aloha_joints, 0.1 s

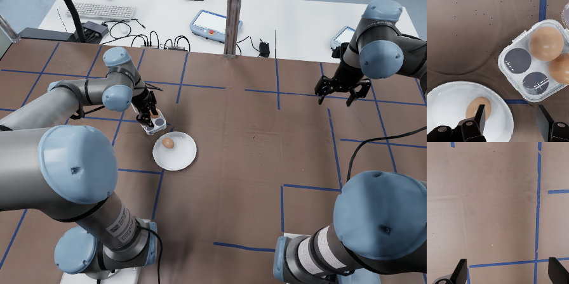R joints 80 -86 91 -90 -95 -8, 515 -354 285, -11 -5 -99, -4 -100 6, 88. L joints -79 -99 -113 -62 81 -76, 502 294 111, -5 -17 -98, 100 -5 -4, 57. Camera -18 12 933, 47 3 -88, 9 -100 1
[-1.377, -1.733, -1.978, -1.080, 1.415, -1.328, 0.65, 1.394, -1.494, 1.581, -1.576, -1.650, -0.132, 1.00]

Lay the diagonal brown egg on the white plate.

[-1.359, -1.840, -1.925, -0.940, 1.568, -1.490, 0.65, 1.394, -1.494, 1.581, -1.576, -1.650, -0.132, 1.00]
